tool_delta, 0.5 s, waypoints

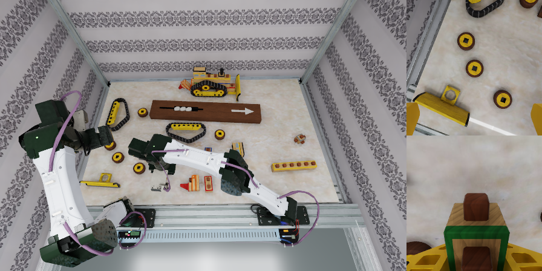R -171 769 274, -9 99 8, -99 -10 5, 31. L -391 590 313, -17 88 44, 93 0 36, 93. Camera 848, -1 87 49, 100 1 0

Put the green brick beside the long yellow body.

R454538451467484546469 L500500500
